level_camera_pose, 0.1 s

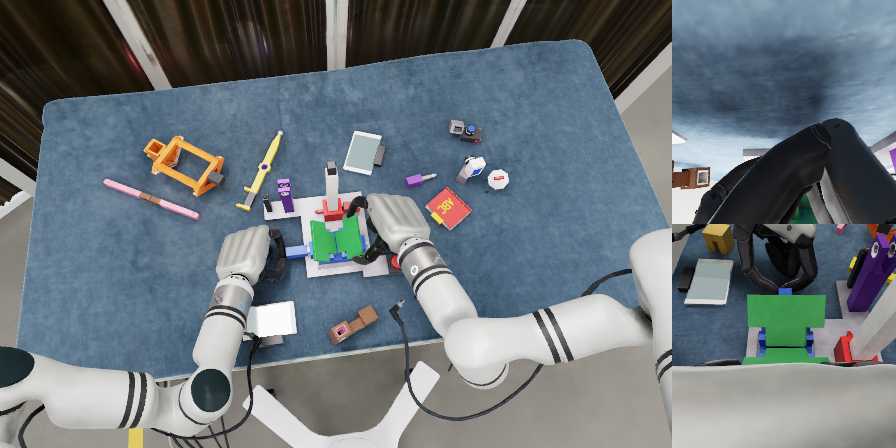R 32 693 241, -75 65 -10, -13 1 99, 71, tips -23 85 123, -35 143 137, -30 86 77, -42 86 60, -61 81 54. L -91 747 219, 70 71 10, -13 -2 99, 0, tips 6 96 101, 31 104 134, 31 83 84, 45 84 67, 61 81 58. Camera 760, 0 93 36, 100 0 0
R508673310425565490487501599071t500500500i500500500m500500500r500500500l500500500 L477687305570571510487498599000t500500500i500500500m500500500r500500500l500500500

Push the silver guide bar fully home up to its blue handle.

R508673310424565490488500599025 L479687305570571510488498599000
